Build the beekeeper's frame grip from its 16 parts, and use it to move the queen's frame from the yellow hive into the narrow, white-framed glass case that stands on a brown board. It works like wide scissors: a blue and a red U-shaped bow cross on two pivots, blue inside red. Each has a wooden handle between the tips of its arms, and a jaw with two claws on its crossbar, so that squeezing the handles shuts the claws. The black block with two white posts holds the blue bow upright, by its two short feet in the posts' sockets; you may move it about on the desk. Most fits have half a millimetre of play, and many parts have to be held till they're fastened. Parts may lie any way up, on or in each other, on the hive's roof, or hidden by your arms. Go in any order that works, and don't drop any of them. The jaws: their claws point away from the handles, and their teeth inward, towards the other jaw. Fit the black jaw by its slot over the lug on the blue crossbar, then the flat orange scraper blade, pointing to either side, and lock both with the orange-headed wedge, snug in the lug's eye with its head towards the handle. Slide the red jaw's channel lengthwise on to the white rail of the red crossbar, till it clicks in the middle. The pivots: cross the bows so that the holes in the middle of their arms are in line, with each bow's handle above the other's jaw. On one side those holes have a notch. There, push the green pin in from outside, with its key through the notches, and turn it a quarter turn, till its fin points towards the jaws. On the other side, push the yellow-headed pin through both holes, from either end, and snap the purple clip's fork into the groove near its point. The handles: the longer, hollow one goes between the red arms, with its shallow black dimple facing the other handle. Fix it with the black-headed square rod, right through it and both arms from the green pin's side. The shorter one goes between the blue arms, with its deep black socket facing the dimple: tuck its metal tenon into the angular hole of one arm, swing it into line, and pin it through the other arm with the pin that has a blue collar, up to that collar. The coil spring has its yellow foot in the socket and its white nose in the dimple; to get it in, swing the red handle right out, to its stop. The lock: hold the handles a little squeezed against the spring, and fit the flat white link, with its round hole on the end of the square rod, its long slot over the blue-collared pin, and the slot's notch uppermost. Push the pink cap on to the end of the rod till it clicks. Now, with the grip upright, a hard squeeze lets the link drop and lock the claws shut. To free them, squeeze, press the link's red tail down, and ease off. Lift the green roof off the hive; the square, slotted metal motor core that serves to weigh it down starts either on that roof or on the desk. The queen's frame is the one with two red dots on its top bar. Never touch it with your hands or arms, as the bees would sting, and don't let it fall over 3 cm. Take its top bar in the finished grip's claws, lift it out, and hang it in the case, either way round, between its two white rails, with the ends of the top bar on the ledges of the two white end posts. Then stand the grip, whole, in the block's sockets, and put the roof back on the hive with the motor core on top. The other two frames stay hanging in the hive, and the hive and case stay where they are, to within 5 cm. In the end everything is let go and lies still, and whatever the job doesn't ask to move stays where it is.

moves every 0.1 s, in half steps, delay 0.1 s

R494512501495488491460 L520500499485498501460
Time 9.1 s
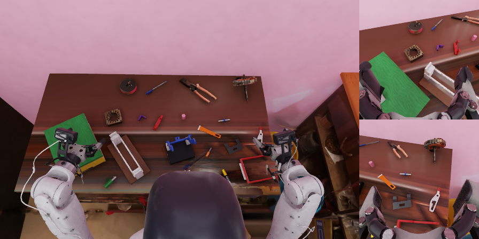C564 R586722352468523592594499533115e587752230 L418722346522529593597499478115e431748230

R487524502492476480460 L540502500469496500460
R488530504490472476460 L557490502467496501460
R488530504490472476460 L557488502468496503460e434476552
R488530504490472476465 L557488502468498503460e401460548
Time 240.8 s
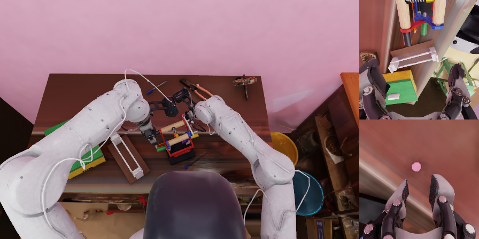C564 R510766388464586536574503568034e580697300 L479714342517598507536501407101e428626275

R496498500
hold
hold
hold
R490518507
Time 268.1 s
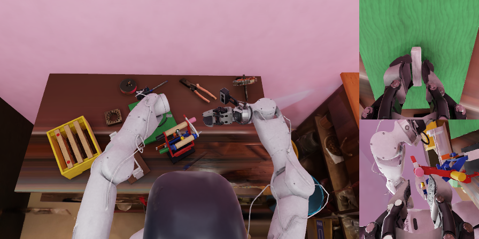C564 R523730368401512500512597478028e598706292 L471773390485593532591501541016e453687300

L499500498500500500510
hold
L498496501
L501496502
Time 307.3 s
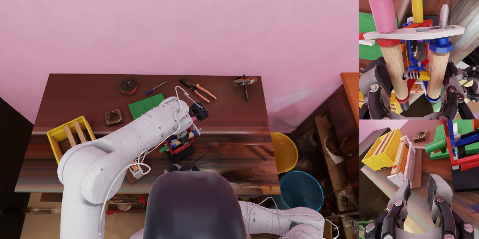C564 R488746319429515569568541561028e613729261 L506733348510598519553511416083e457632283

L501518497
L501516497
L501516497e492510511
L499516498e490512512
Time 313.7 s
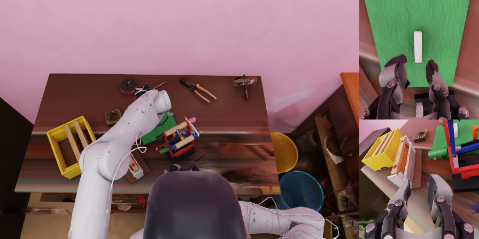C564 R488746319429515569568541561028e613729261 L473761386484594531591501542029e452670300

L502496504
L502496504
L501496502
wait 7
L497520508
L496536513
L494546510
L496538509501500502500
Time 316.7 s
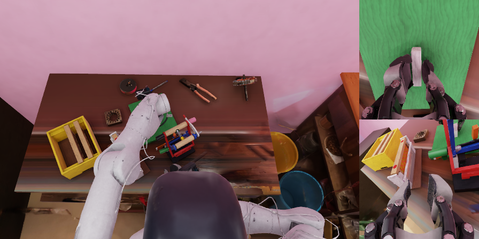C564 R488746319429515569568541561028e613729261 L471773391484593533591501542015e457683300

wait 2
L499478498
L499454498
L482422496
L464404491
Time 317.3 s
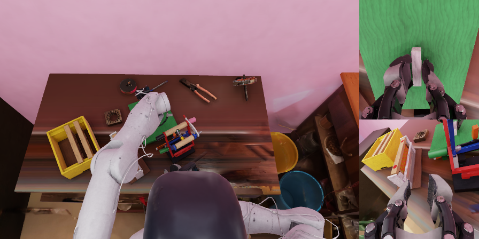C564 R488746319429515569568541561028e613729261 L470767389484594532591502542015e453675299

L451396483502498499490
L448398477502496499490
L440404475
L436408472503498501490
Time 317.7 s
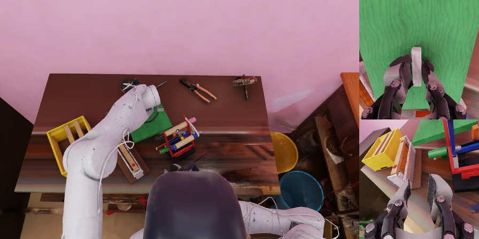C564 R488746319429515569568541561028e613729261 L460748384484594531590501543015e442656297

L433432471
L434456473501498502490
L436472472
L435480470502498499490
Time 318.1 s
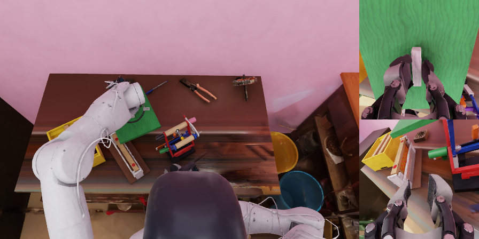C564 R488746319429515569568541561028e613729261 L445739377483593531589502545015e430644290

L433488469
L430494469
L433496469501498502490
L431494470
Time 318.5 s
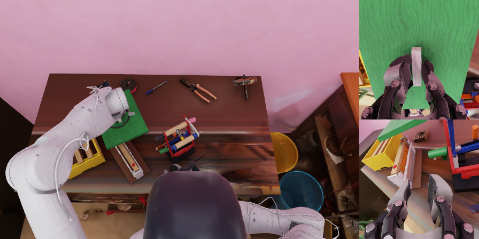C564 R488746319429515569568541561028e613729261 L432738370482593531589502546015e420640284

L433496469
L431494470502498499490
L433496469
L431494470500496500490
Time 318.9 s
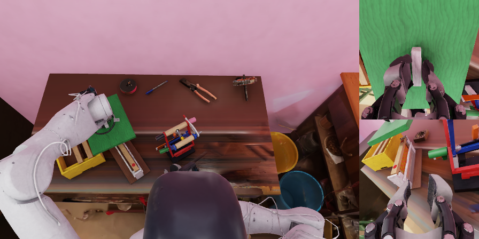C564 R488746319429515569568541561028e613729261 L420738364482593531589501546015e413638278

L433498469
L433500469
L433502467
L433508467503496501490
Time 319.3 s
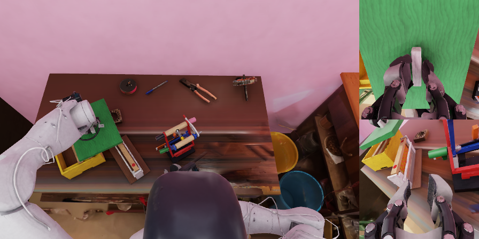C564 R488746319429515569568541561028e613729261 L405739357482593531588501548015e404637271

L434514469
L441518472
L460510484e472512481
L469508487500498500490e476514483
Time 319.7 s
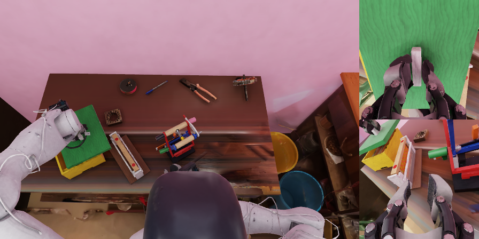C564 R488746319429515569568541561028e613729261 L395742352481593531587502549015e399638266

L471510488
L471512488
L477510490500498500490
L481506494
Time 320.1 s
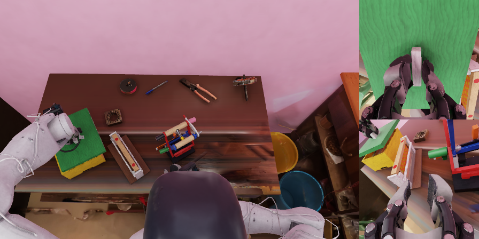C564 R488746319429515569568541561028e613729261 L391745349481593530586501550015e396640264

L482504496
L483502497
L485502497
L485502497503498501490
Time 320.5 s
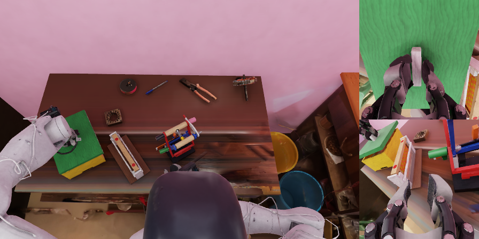C564 R488746319429515569568541561028e613729261 L388746348481593530586501550015e395641263

L486502498
L491500500
L495498503
L496498502
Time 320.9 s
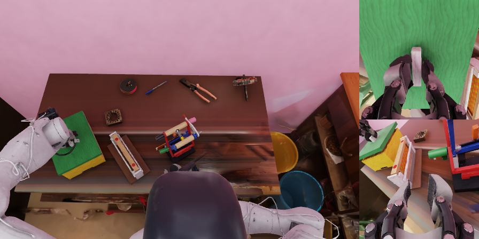C564 R488746319429515569568541561028e613729261 L387747347481593531586501551015e394641262

L496498502
L496498502
L499498503
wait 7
L496500497504500498490
L497502495505500497490
L498504487505500497490
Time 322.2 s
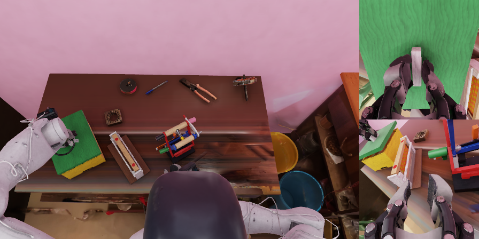C564 R488746319429515569568541561028e613729261 L386746347481592533586499551015e393641261

L499506489507502496490
L501512493
L502518495
L503514496
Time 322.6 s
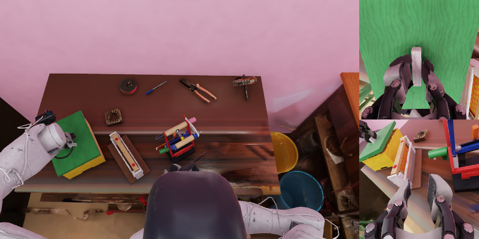C564 R488746319429515569568541561028e613729261 L386748346482591536586497550015e390642259

L502510499
L505504504
L504502507
L503500510
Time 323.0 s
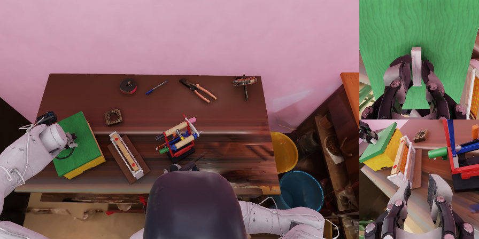C564 R488746319429515569568541561028e613729261 L386749347483592536586496550015e391643260

L502504508496498502490
L501506506495500503490
L500506504493500504490
L500508504493500504490
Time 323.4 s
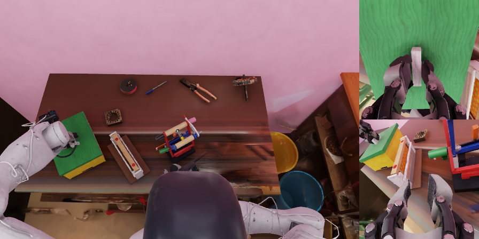C564 R488746319429515569568541561028e613729261 L387751348481593532586500551015e393643263

L499504503
hold
hold
hold
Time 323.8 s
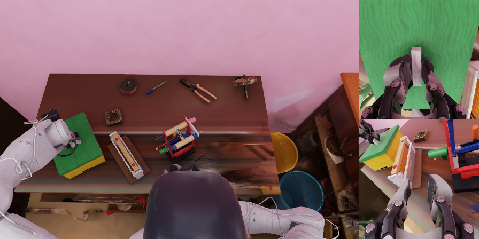C564 R488746319429515569568541561028e613729261 L387751348481593531586501551015e393643264

L498502501
L497504499
L498506496
L497508495
L497508495
L498506496
L501504497
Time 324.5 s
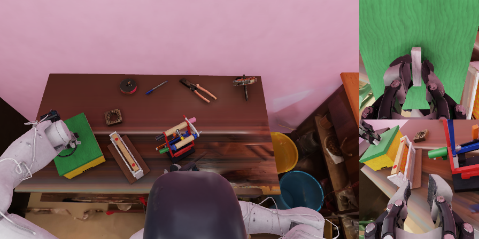C564 R488746319429515569568541561028e613729261 L386752348480593531586501551015e393644264

L501504497
L501502497
hold
L501502497
L501502497
L501502497
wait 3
L499502498500500500514
L499502498500500500514
L500500500500500500512
hold
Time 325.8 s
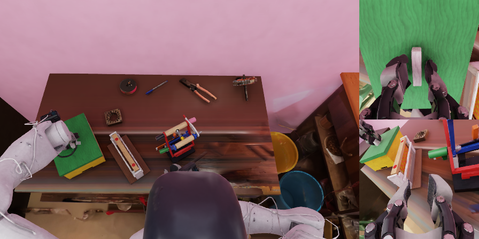C564 R488746319429515569568541561028e613729261 L386752347480593531586501551027e393643264

hold
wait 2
L508470489
L515440481
L533452512502504499540
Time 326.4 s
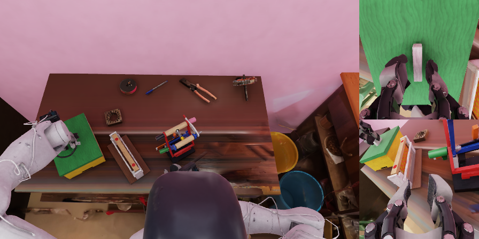C564 R488746319429515569568541561028e613729261 L388747345480593531586502551027e394642264

L547480539500506500540
L548498545497508499540
L544506547499508498540e519516542
L546512550500508500540e521522545
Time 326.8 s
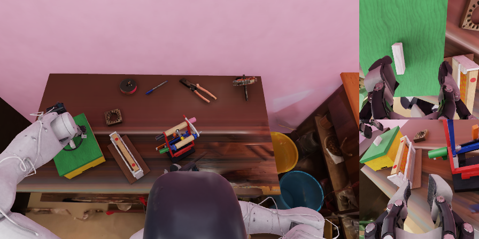C564 R488746319429515569568541561028e613729261 L396744354482593532588501547084e398640268

L549514551500508500525
L550512553497508499510
L551512555497506499500
L551512555500506500500
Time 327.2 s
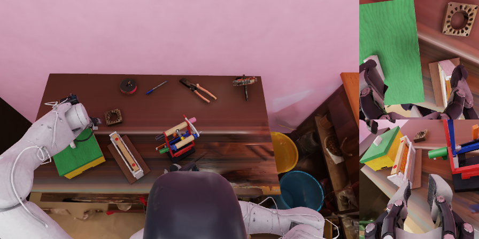C564 R488746319429515569568541561028e613729261 L406746365484593532591501542109e404644277

L550516553500508500500
L550516553500508500500
L547516552499508498500
L543530548499508498500e532546540
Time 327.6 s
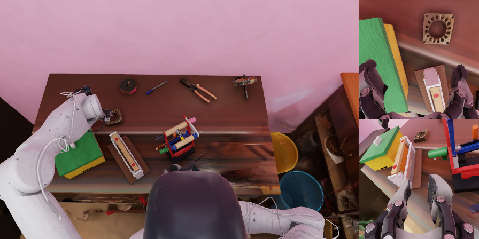C564 R488746319429515569568541561028e613729261 L416748375486593533593501537109e412650286

L534544545500506500500
L533550537497506499500
L521532523
L506532512
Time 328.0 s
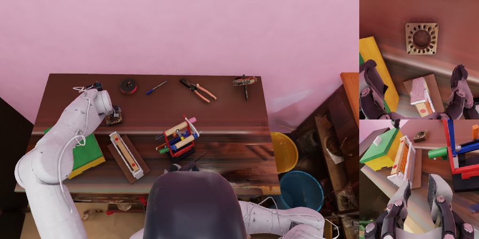C564 R488746319429515569568541561028e613729261 L422755383487593533594501533109e418658292

L502534508
L503538505
L505530506
L503524505
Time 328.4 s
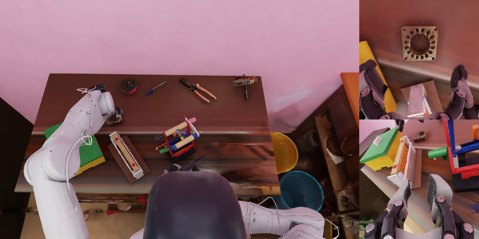C564 R488746319429515569568541561028e613729261 L422761384487593533594501533109e420662294

L504520503500502500500
L502518504
L502518504
L502518504
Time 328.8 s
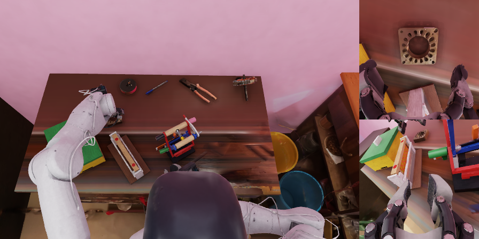C564 R488746319429515569568541561028e613729261 L422765385487593533595502532109e421665295

L502516504
L504510503
L503504501
hold
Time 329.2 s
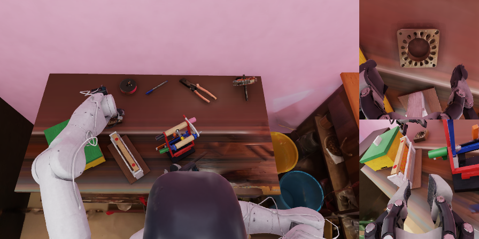C564 R488746319429515569568541561028e613729261 L422766385487593533595502532109e422667296

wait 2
L500522509
L498538514
L498546510
L497536508
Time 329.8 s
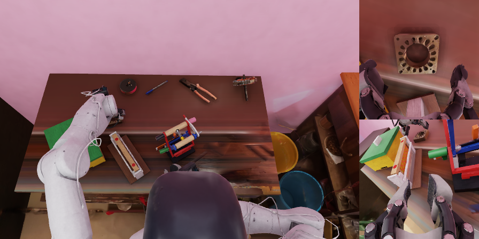C564 R488746319429515569568541561028e613729261 L422772388487593534595501532109e424673297

L499528507
L498522505
L499520503
L499518503
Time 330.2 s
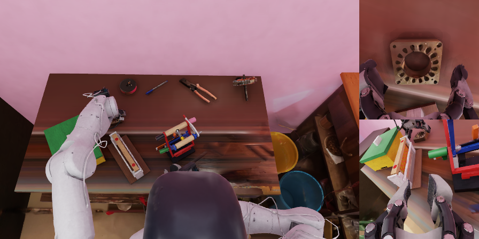C564 R488746319429515569568541561028e613729261 L421776389487593534595502532109e426678298

L501516502
L501510502
L501510502
L499514503
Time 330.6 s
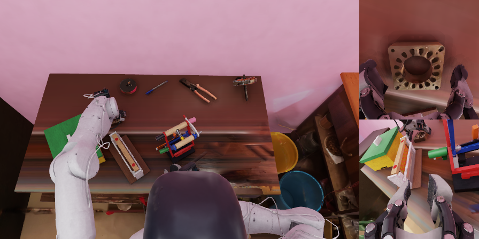C564 R488746319429515569568541561028e613729261 L421778390487593534595502532109e427680298

L500512500
L502506499
L502500499499502498460
L502502499499502498460
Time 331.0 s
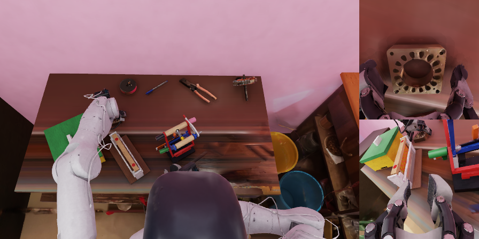C564 R488746319429515569568541561028e613729261 L422779390488593533595501532098e428682298

L499502498500500500460
L499502498500498500460
L499502498500500500460
L499502498500500500460
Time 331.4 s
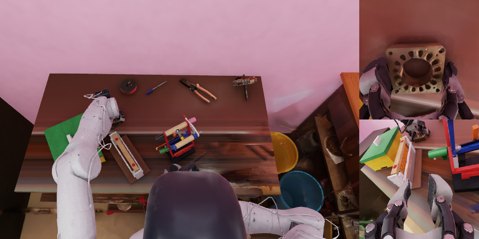C564 R488746319429515569568541561028e613729261 L422779390488593534595501532083e428682298

hold
hold
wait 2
L499476498
L499450498
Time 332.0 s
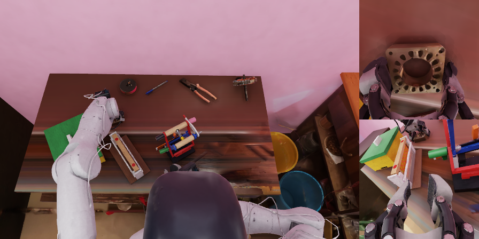C564 R488746319429515569568541561028e613729261 L422778388488594532595501532083e426678298

L490416503
L483396506
L478390500503496501490
L479390498
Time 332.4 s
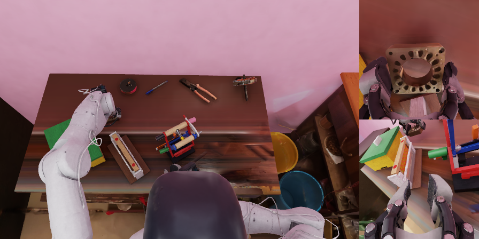C564 R488746319429515569568541561028e613729261 L419761387488594532594501533083e421666295

L469394491504496500490
L459398485504494500490e454440463
L446422478503492501490e449456461
L450444476504492498490
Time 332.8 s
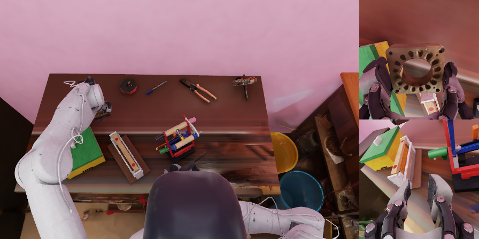C564 R488746319429515569568541561028e613729261 L411747383486594532593502536083e415656290

L455464478502494499490
L447474476503494501490
L440482470503492501490
L442486471503492501490
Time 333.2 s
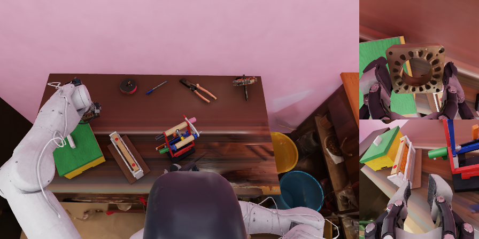C564 R488746319429515569568541561028e613729261 L400744376484594531591501541083e406652283

L444486475503492501490
L441486472503492501490
L442486474503492501490e462500466
L448496477503492501490e464506469
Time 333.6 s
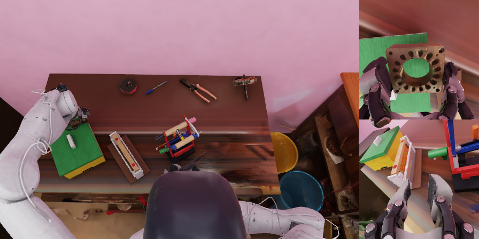C564 R488746319429515569568541561028e613729261 L388743369482594530589502546083e400651277

L459502481504494498490
L462504483504496500490
L473498491
L482500496503498501490
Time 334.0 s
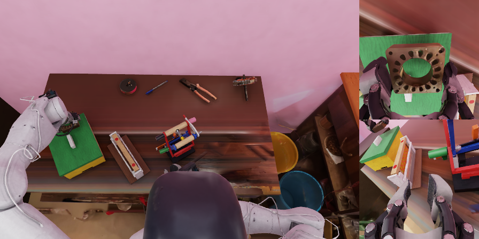C564 R488746319429515569568541561028e613729261 L382746365482593531587501549083e395653274

L486504498
L484506499503498501490
L487508497
L488506499500498500490
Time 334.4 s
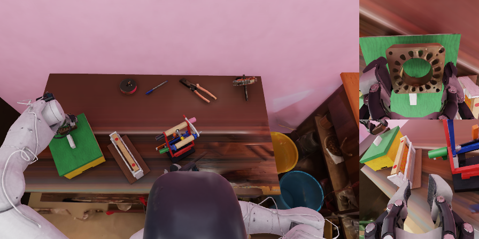C564 R488746319429515569568541561028e613729261 L380748364481593531587501550083e394653273

L488506499
L487504500
L487502500503498501490
L489498501
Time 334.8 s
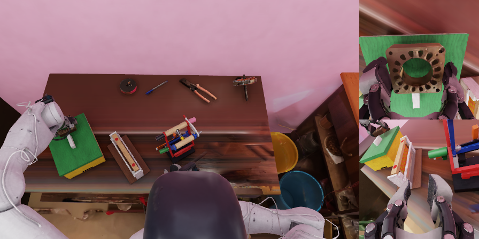C564 R488746319429515569568541561028e613729261 L378750363481593530586501550083e393654272

L495496503
L498494505
L496492506
L496492506
L496492506
L496492506
L496492506
L498494505
